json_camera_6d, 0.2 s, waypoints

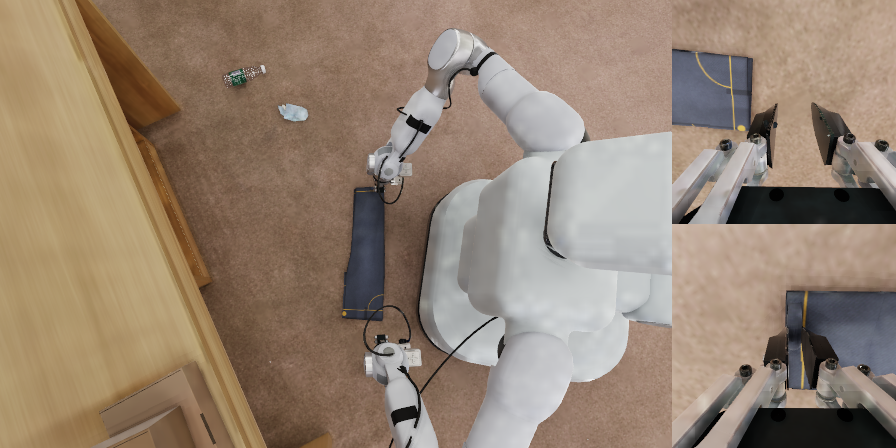R 152 -137 1461, -1 18 98, -1 98 -18, 11. L 138 385 1226, 1 18 98, 2 98 -18, 31. Camera 1441, 0 -18 -98
{"right": {"position": [0.152, -0.137, 1.461], "rotation": [1.000, 0.010, 0.008, -0.009, 0.984, -0.178], "gripper": 0.011}, "left": {"position": [0.138, 0.385, 1.226], "rotation": [1.000, -0.024, -0.003, 0.023, 0.983, -0.184], "gripper": 0.031}}

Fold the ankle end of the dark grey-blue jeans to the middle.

{"right": {"position": [0.153, -0.133, 1.421], "rotation": [1.000, 0.010, 0.006, -0.008, 0.984, -0.177], "gripper": 0.000}, "left": {"position": [0.138, 0.385, 1.226], "rotation": [1.000, -0.023, -0.003, 0.023, 0.983, -0.184], "gripper": 0.032}}
